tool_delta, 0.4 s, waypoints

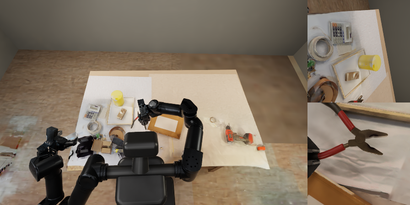R -52 1249 546, 0 100 -1, 97 0 24, 11. L -494 1031 374, 28 60 75, 94 0 -35, 107. Camera 1308, 1 86 51, 100 -2 0

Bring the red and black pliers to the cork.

R502499494500500502489
